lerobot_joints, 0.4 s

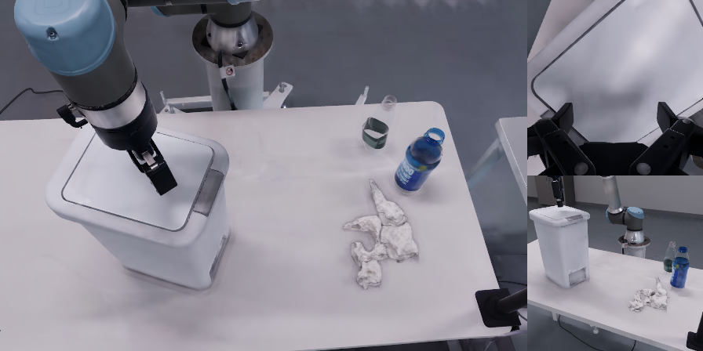R joints 119 -116 -48 -110 91 58, 626 200 378, -7 -2 -100, -50 -86 5, 86. Camera 858 488 953, -44 -20 -88, -42 91 0
{"j1.pos": 119.0, "j2.pos": -116.4, "j3.pos": -47.6, "j4.pos": -110.3, "j5.pos": 91.4, "j6.pos": 58.4, "grip.pos": 99}

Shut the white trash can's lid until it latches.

{"j1.pos": 118.9, "j2.pos": -117.4, "j3.pos": -43.8, "j4.pos": -113.2, "j5.pos": 91.4, "j6.pos": 58.3, "grip.pos": 100}
